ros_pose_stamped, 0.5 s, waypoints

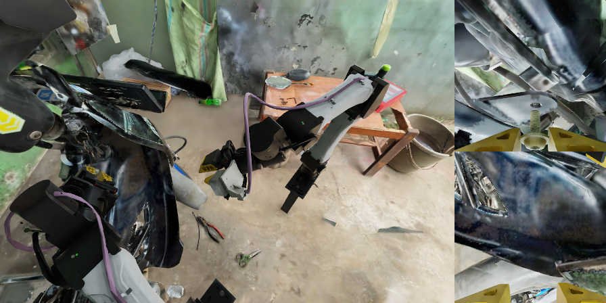R 178 67 694, 62 64 -45, 62 -6 78, 26. L 368 241 714, 82 -44 -37, 54 36 76, 15. Camera -28 231 1151, 38 -45 -81, -76 -64 0
right_pose: {position: {x: 0.1777, y: 0.0671, z: 0.6938}, orientation: {x: 0.508, y: 0.681, z: 0.522, w: 0.068}}
right_gripper: {position: 0.0256}
left_pose: {position: {x: 0.3683, y: 0.2412, z: 0.7140}, orientation: {x: 0.550, y: 0.617, z: 0.128, w: 0.548}}
left_gripper: {position: 0.0146}

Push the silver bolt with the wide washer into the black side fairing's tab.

right_pose: {position: {x: 0.1777, y: 0.0671, z: 0.6939}, orientation: {x: 0.509, y: 0.680, z: 0.523, w: 0.068}}
right_gripper: {position: 0.0258}
left_pose: {position: {x: 0.3730, y: 0.2414, z: 0.7111}, orientation: {x: 0.550, y: 0.617, z: 0.127, w: 0.548}}
left_gripper: {position: 0.0000}
